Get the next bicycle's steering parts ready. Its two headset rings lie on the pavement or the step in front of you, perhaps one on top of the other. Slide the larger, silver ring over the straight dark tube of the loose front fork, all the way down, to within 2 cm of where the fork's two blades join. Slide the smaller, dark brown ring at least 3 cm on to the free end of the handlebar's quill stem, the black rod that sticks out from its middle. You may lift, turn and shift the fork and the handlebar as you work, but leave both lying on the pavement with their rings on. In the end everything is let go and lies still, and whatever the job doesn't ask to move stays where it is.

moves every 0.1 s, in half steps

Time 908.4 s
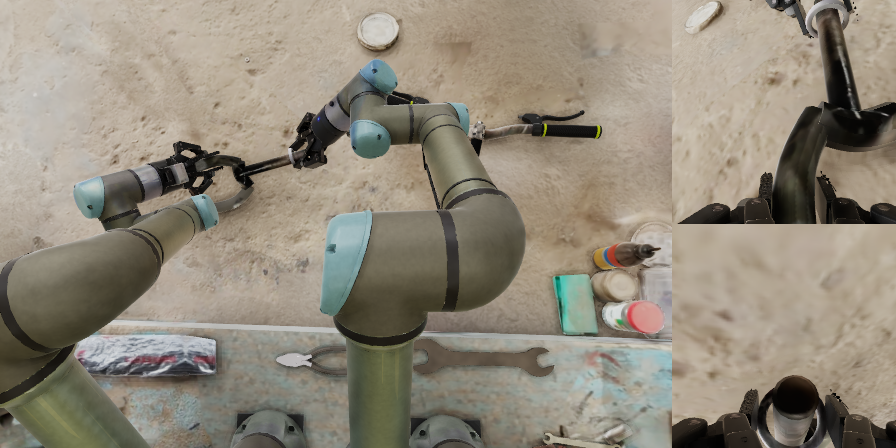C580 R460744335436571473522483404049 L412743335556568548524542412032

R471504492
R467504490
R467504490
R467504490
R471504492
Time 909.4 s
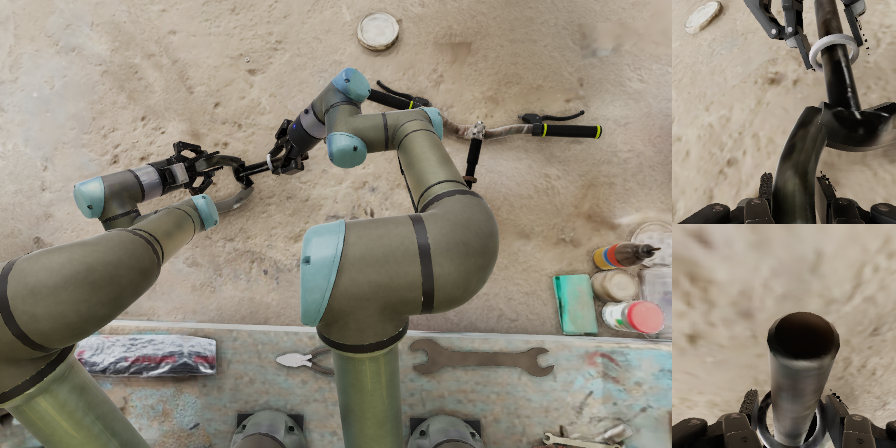C580 R446745331436571473522483404049 L412743335556568548524542412032

R471502492
R471502492
R472502494
R467504492
R467502492
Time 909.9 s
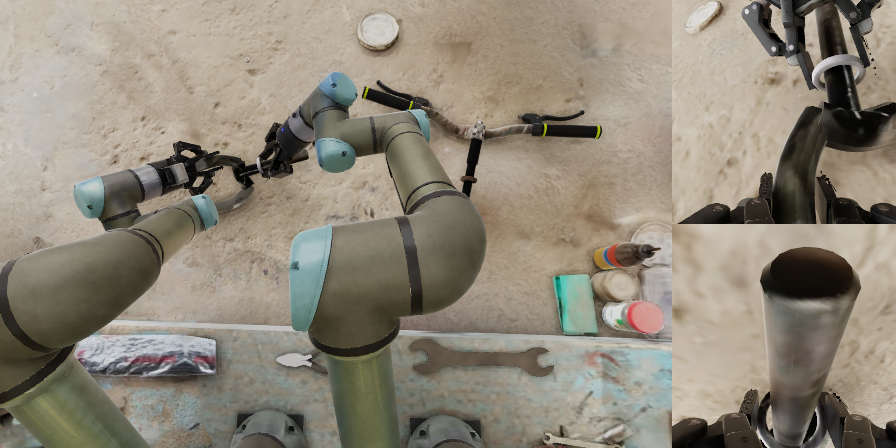C580 R439746329436571473522483404049 L412743335556568548524542412032

R467502492
R472502494
R478502495
R484502497
R488500499
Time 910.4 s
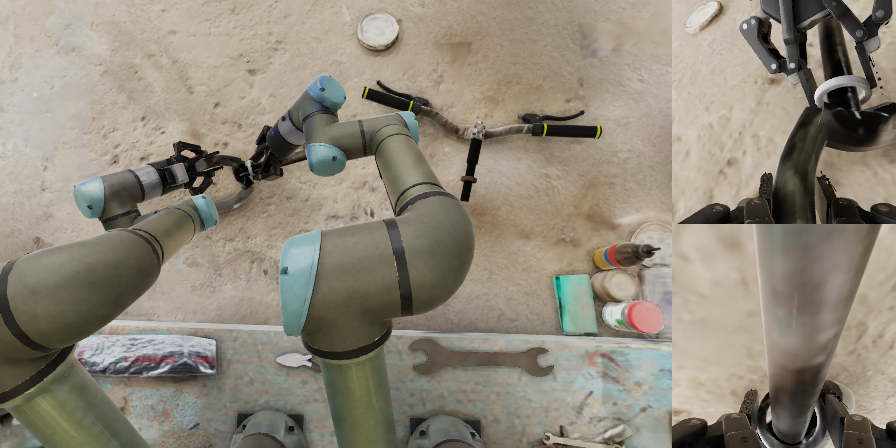C580 R434746328436571473522483404049 L412743335556568548524542412032

R490500499
R494500498500498500519
R498500500500498500519
R500498500500498500519
R500498500500500500515
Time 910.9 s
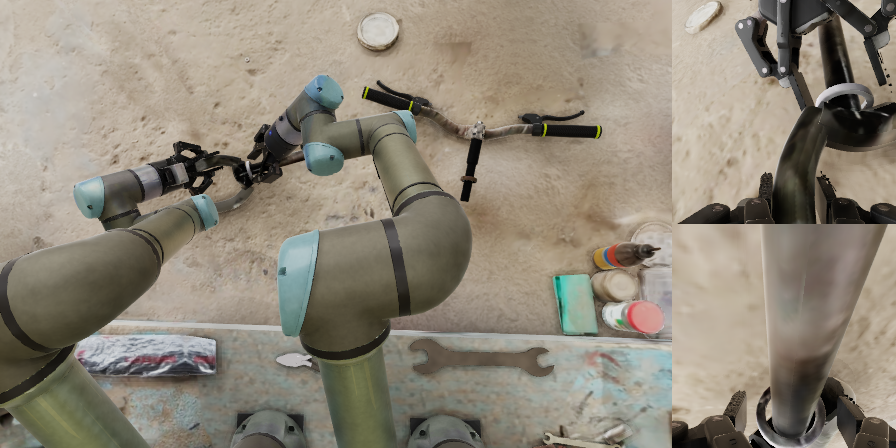C580 R433746328436571472522482404066 L412743335556568548524542412032

R502488502 L500510504490500499490
R506480504 L499518508478500497490
R508472503 L499526510470500496490
R510470505 L499524510470500496490
R510470505 L499520510474500496490
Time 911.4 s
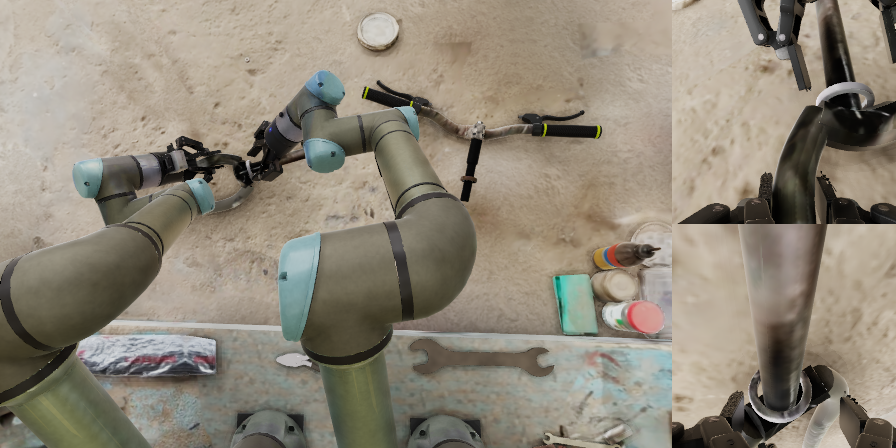C580 R434742328436571472522482404068 L412747337557574535525525407032

R510470507 L500522506476500498490
R510472507 L500520504482500497490
R510470507 L502518502486500499490
R510470507 L500510500492498499532
R508472507 L502506498496498500532
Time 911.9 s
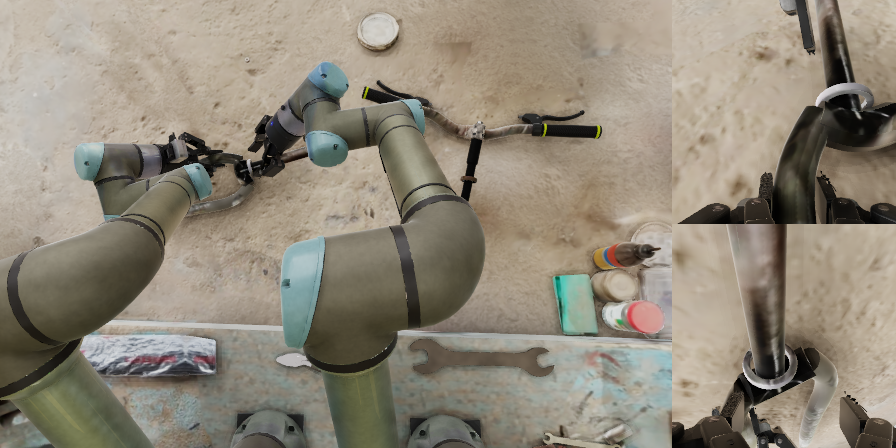C580 R436737329436571472522482404068 L412750338558577527526514404036

R508474507 L502502498498500500532
R508476507 L502502498498500500524
R515454511 L494464494498500500512
R521434515 L486426493
R527416518 L479398489
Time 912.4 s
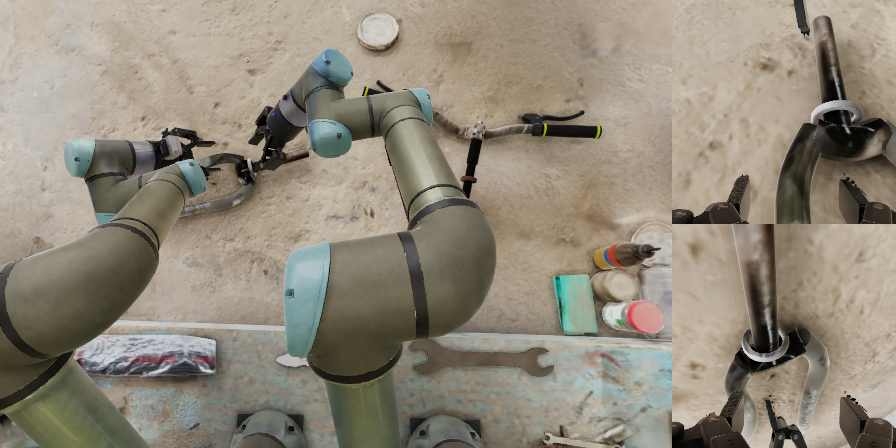C580 R438729331436571472522482404068 L411744337558577527526514404064

R527418518 L479402489
R519446513 L488438493
R508474507 L494474494
R502496502 L500502496
R502496502 L500504496
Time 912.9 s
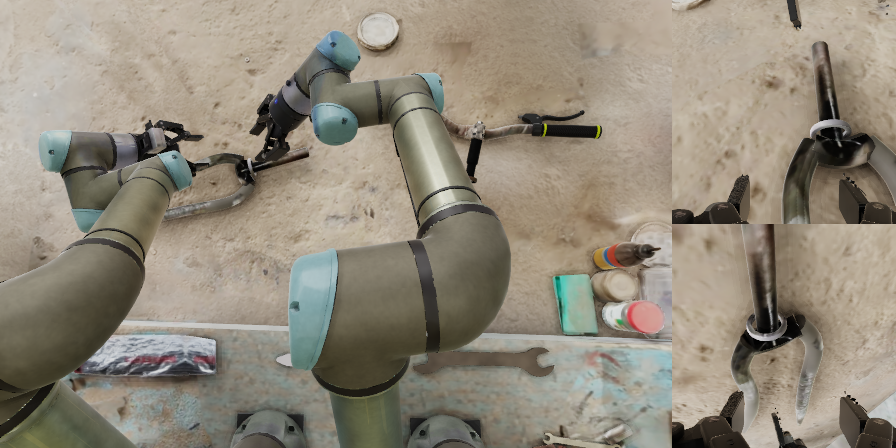C580 R442719333436571472522482404068 L408731336558577527526514404064

R502496502 L500504498
R502496502
hold
hold
hold
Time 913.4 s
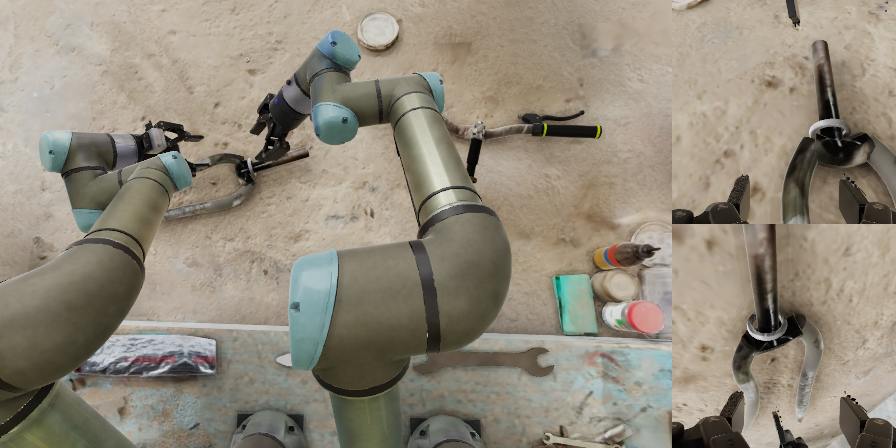C580 R442719333436571472522482404068 L408732336558577527526514404064

hold
hold
hold
hold
hold
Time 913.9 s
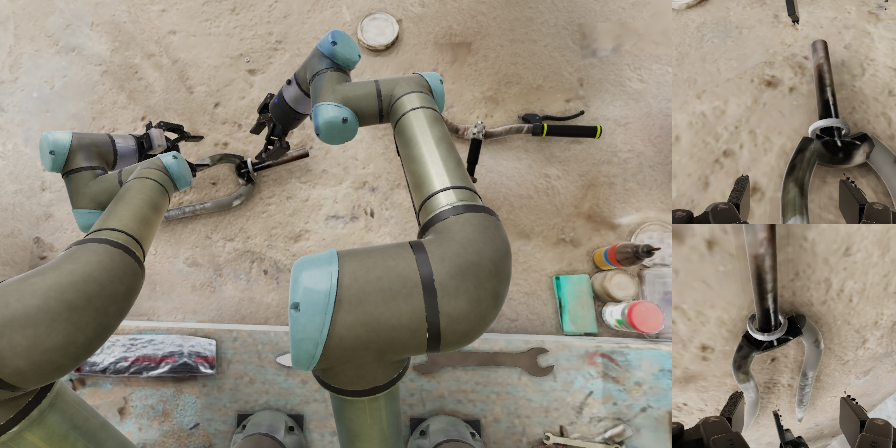C580 R442719333436571472522483404068 L408732336558577526526513404064

done
